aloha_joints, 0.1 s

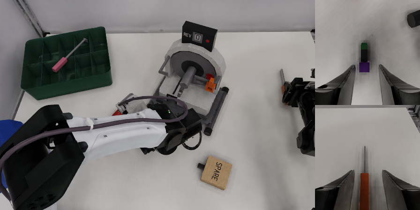R joints -13 118 32 78 -10 -3, 449 -383 60, 99 -5 -13, -5 -100 2, 44. L joints -55 114 72 -56 -44 -105, 270 89 45, 52 47 -71, 72 -69 7, 34. Camera -3 6 703, 50 7 -86, 4 -100 -5
[-0.952, 1.983, 1.265, -0.985, -0.772, -1.829, 0.40, -0.234, 2.060, 0.558, 1.365, -0.182, -0.044, 0.52]

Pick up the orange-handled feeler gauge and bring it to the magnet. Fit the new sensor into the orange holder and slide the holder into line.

[-0.948, 1.978, 1.263, -0.961, -0.767, -1.806, 0.40, -0.227, 2.098, 0.558, 1.365, -0.184, -0.044, 0.52]
